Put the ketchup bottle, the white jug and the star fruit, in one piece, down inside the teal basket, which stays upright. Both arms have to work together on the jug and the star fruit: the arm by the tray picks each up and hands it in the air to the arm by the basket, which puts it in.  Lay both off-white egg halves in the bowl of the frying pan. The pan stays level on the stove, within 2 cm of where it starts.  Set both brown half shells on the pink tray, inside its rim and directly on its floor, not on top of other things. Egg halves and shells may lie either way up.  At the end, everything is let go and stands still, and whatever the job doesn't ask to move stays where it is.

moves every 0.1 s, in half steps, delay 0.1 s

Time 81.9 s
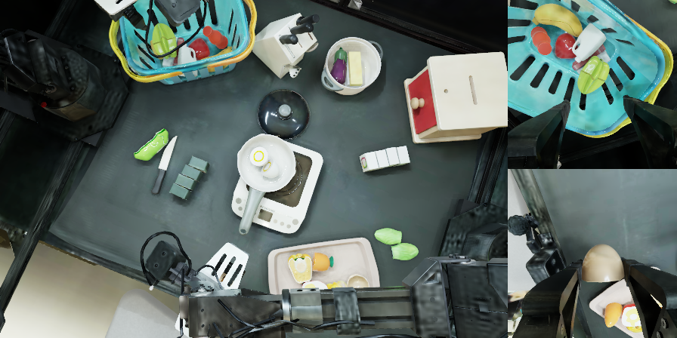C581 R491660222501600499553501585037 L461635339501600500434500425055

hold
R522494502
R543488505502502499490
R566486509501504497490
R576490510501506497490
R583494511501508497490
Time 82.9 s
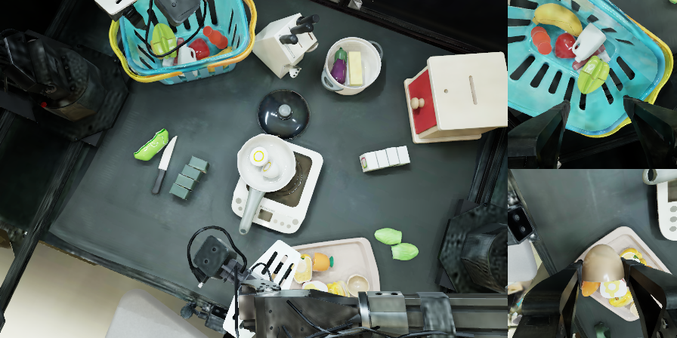C581 R512653224499600499556502583037 L461635339501600500434500425055

R589516515500508494490
R589520515500508494490
R589522513500508494490
R589526513500508494490
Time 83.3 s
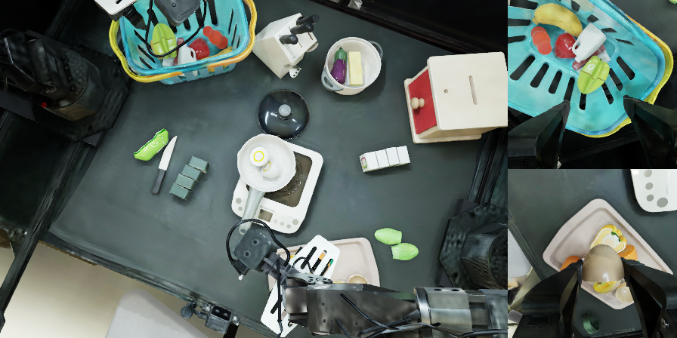C581 R526652226498600499559502581037 L461635339501600500434500425055

R588528512500508494490
R589532513500508494490
R590536513500508494490
R590540513501508491490
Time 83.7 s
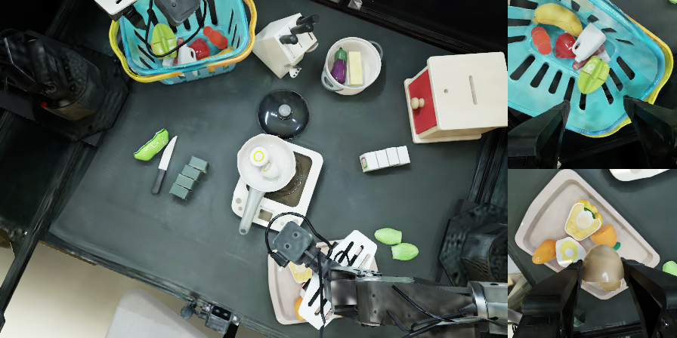C581 R539653228497600499561503579037 L461635339501600500434500425055

R590542511501508491490
R578558509501508491490
R566572509499506492490
R546586508499504492490
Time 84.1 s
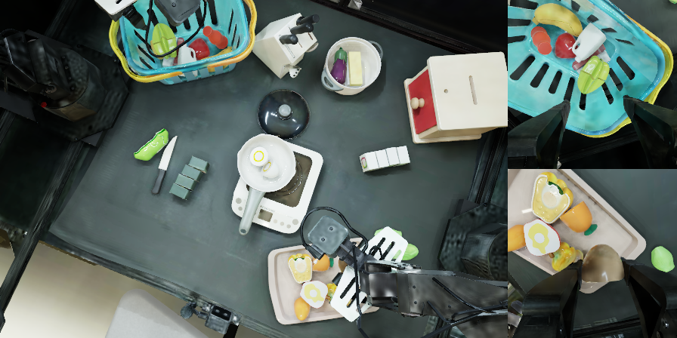C581 R551658229497600499564503577036 L461635339501600500434500425055

R530588506501504491490
R522582502500502489490
R523576500499502487490
R522556500500502489490
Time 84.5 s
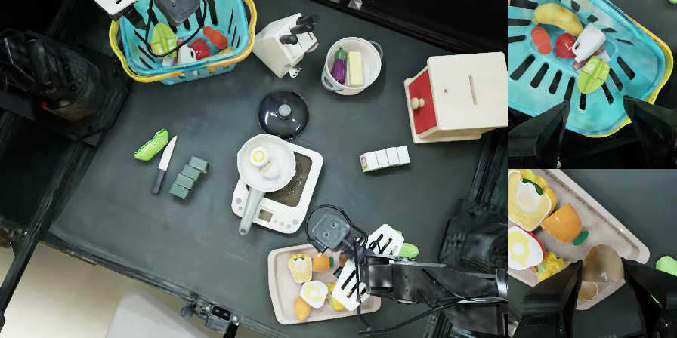C581 R553667230496600499565504576036 L461635339501600500434500425055

R524540502500502489490
R524530502500502489514
R524528502500502489510
R526528501499502487508
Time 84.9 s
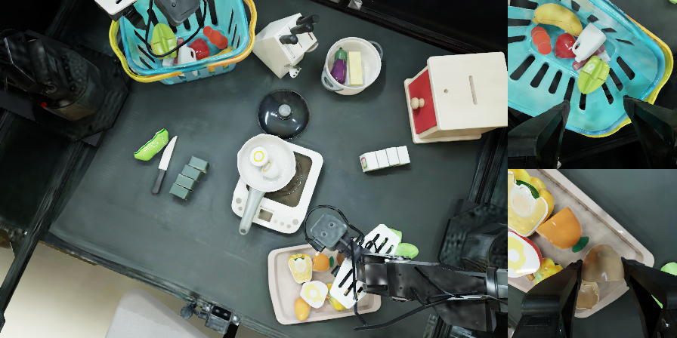C581 R553670230495600499565504576041 L461635339501600500434500425055

R524528502499502487500
R518520502501502491500
R511512500
R509484501
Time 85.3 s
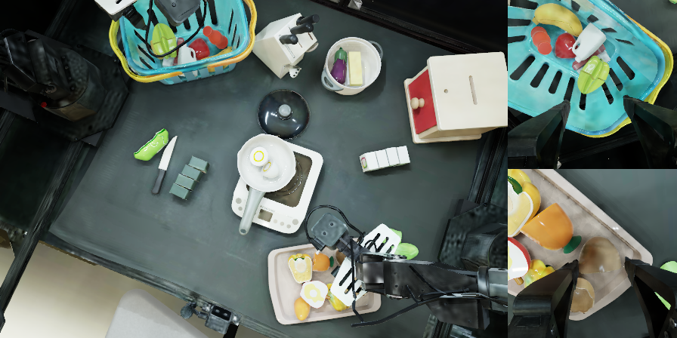C581 R555673230500600499565501576046 L461635339501600500434500425055

R504460500
R498434501
R489422500
R487418499
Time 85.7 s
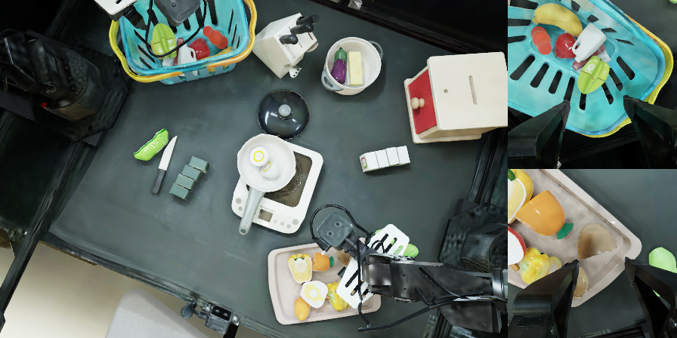C581 R558667230503600499566499575046 L461635339501600500434500425055

R487416499
R487420499
R487424499
R487450499
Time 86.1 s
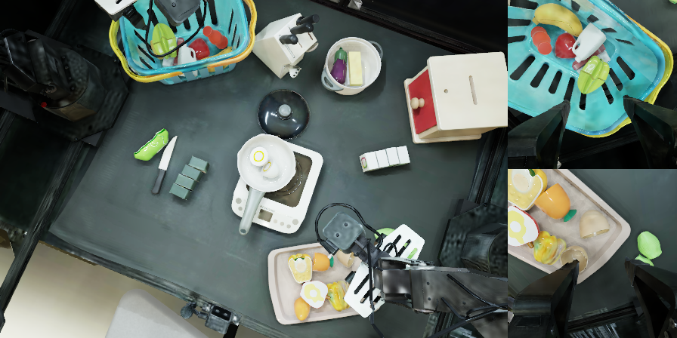C581 R558655230503600499566499575046 L461635339501600500434500425055

R489470500
R489484500
R487486499
R487486499
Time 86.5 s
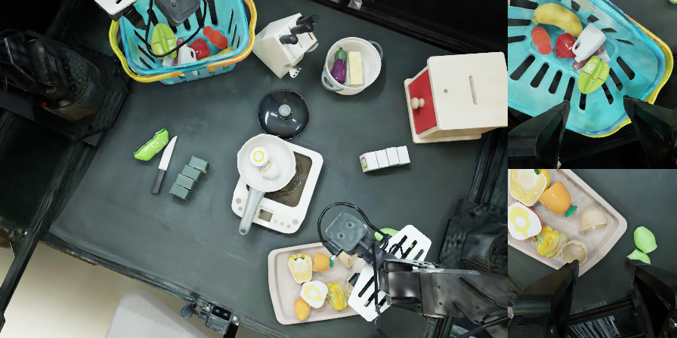C581 R558651230503600499566498575046 L461635339501600500434500425055

R487486499
R491490499
R496496500
R497498499
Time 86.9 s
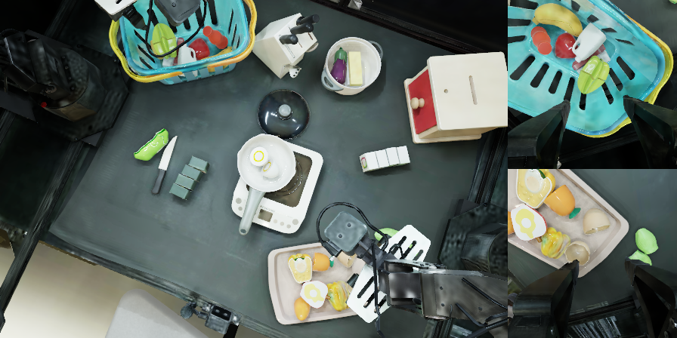C581 R556650230501600499566500575046 L461635339501600500434500425055

hold
hold
hold
hold
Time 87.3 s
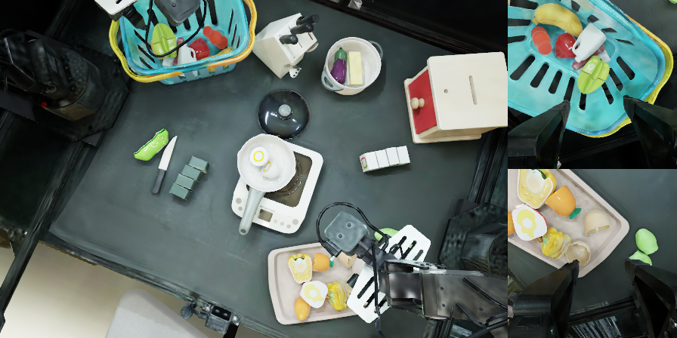C581 R556650230501600499566500575046 L461635339501600500434500425055

hold
hold
hold
hold
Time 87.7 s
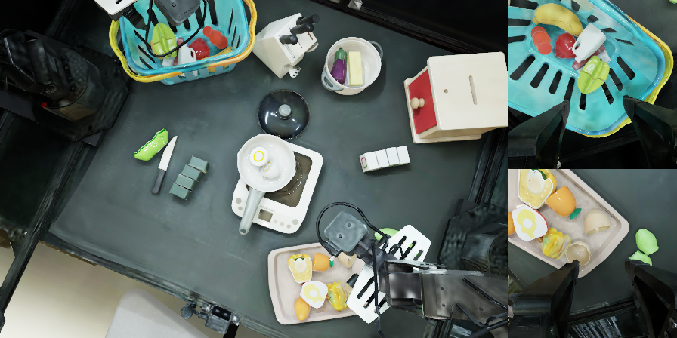C581 R556650230501600499566500575046 L461635339501600500434500425055

hold
hold
hold
hold
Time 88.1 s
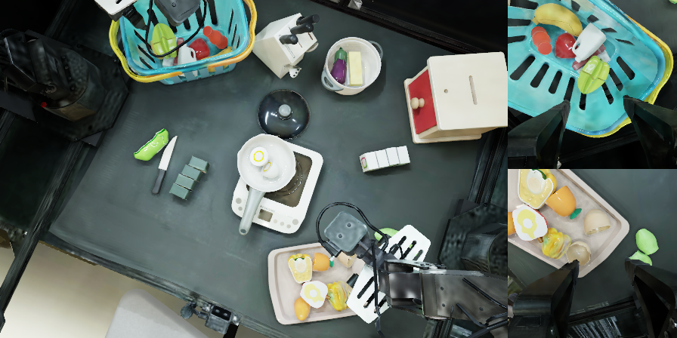C581 R556650230501600499566500575046 L461635339501600500434500425055

done
